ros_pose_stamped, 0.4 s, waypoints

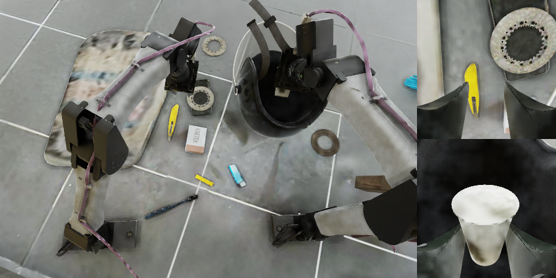R 415 -246 171, 62 -8 -78, -18 -98 -4, 44. L 437 63 86, 30 -6 -95, -20 -98 0, 42. Camera 66 3 728, 30 -3 -95, -3 -100 2
right_pose: {position: {x: 0.4147, y: -0.2461, z: 0.1709}, orientation: {x: 0.940, y: -0.090, z: 0.329, w: 0.010}}
right_gripper: {position: 0.0437}
left_pose: {position: {x: 0.4368, y: 0.0626, z: 0.0856}, orientation: {x: 0.983, y: -0.099, z: 0.156, w: 0.017}}
left_gripper: {position: 0.0416}

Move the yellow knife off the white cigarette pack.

right_pose: {position: {x: 0.4457, y: -0.2433, z: 0.1281}, orientation: {x: 0.935, y: -0.104, z: 0.337, w: 0.024}}
right_gripper: {position: 0.0000}
left_pose: {position: {x: 0.4467, y: 0.0498, z: 0.0942}, orientation: {x: 0.979, y: -0.113, z: 0.169, w: 0.022}}
left_gripper: {position: 0.0427}
